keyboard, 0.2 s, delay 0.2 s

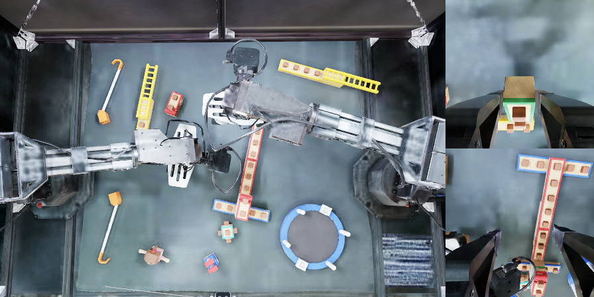R 30 652 150, 0 99 13, 100 1 -9, 55. L -126 787 63, -19 98 1, -14 -2 -99, 31. Camera 853, -1 99 11, 100 1 0

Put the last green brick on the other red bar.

L> d11 r5 w6 i2 e7 x31
